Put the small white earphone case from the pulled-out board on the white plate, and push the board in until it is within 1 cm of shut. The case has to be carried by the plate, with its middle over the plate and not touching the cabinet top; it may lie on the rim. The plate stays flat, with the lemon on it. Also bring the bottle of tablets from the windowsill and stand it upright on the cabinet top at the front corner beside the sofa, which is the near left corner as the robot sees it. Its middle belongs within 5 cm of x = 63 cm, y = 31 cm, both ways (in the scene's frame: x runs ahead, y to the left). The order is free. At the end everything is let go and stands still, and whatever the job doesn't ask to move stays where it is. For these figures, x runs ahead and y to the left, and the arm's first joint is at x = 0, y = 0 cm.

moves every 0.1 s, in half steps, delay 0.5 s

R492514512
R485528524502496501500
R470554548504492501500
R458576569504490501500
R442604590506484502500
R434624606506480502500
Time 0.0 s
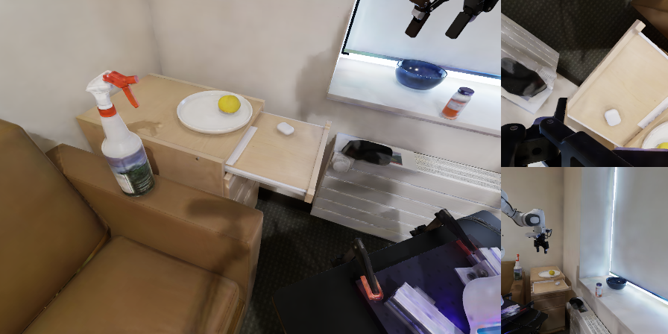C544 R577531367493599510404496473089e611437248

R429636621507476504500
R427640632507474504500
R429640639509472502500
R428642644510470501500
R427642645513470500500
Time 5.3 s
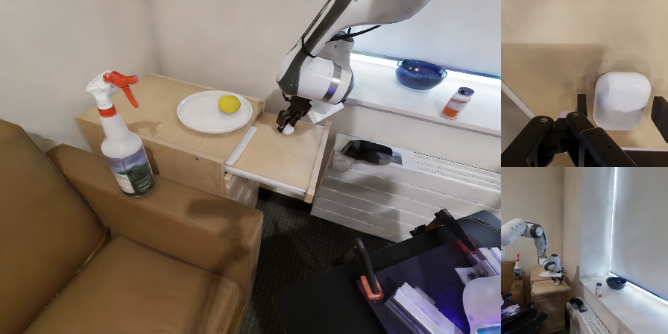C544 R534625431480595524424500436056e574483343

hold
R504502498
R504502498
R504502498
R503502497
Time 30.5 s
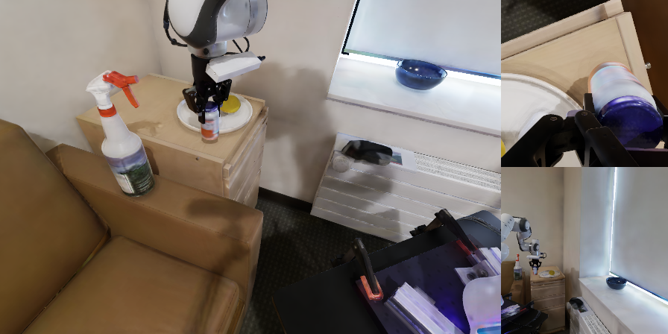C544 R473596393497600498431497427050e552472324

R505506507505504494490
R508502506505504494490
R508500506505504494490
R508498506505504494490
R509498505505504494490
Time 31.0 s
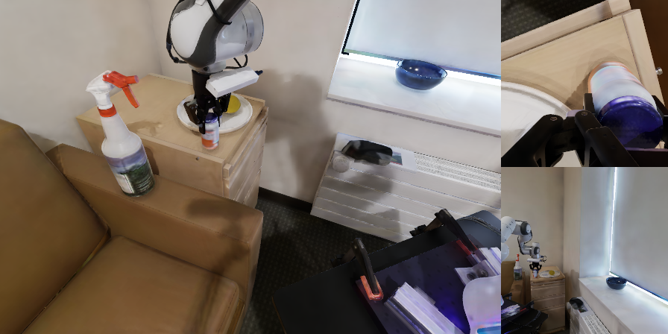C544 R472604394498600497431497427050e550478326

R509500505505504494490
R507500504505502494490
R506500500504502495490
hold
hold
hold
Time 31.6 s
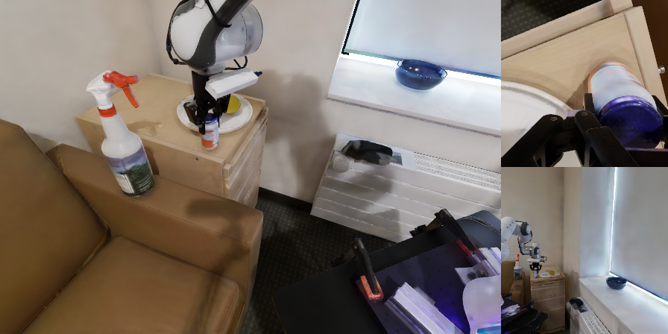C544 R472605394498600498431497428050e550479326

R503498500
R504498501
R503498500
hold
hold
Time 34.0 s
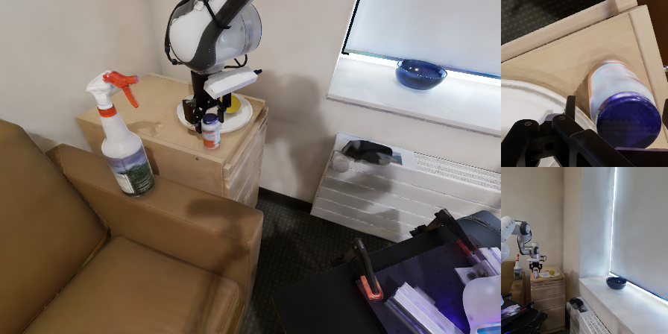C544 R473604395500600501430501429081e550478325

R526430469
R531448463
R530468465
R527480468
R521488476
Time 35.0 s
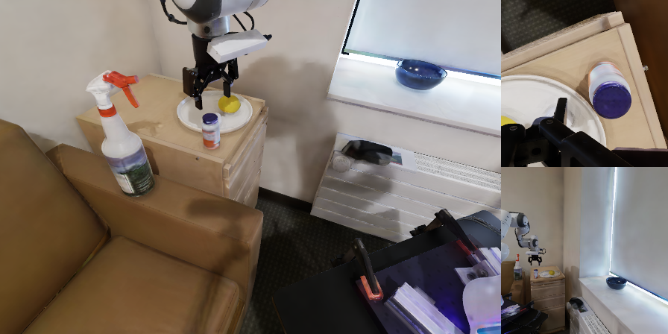C544 R477583391501600501430502428090e556464319

R494502498
R493502499
R493500499
R494500500
R494502500
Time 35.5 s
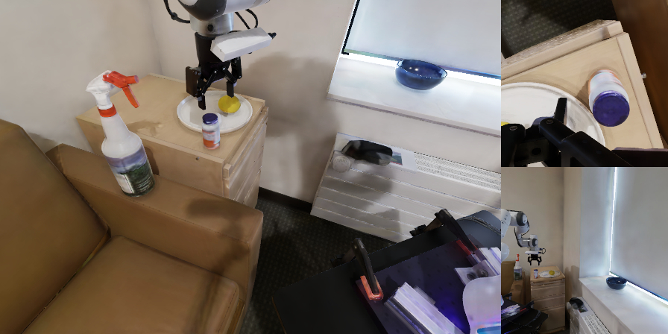C544 R479582390502600501430502428090e557461318

R496502502
R496502502
hold
hold
hold
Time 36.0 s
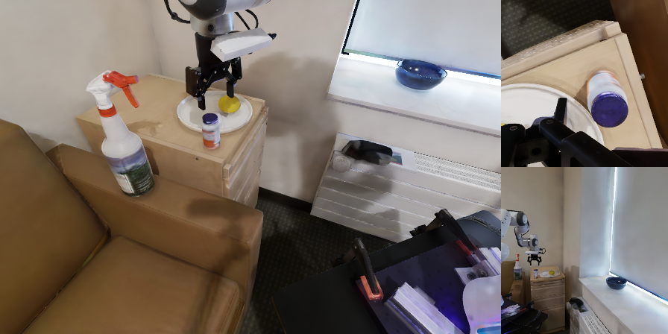C544 R479582389501600500430501429090e557461318

hold
hold
hold
hold
hold
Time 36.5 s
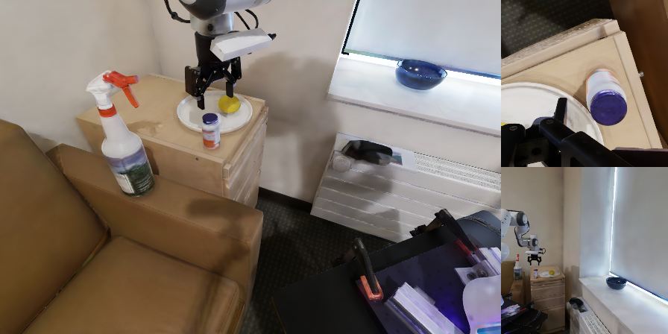C544 R479582389501600500430500429090e557461318

hold
hold
hold
hold
hold
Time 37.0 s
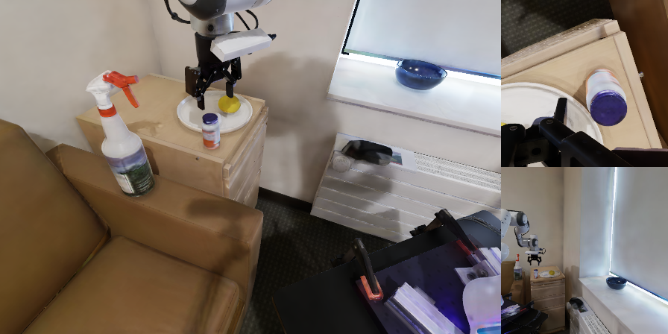C544 R479582389501600500430500429090e557461318

done
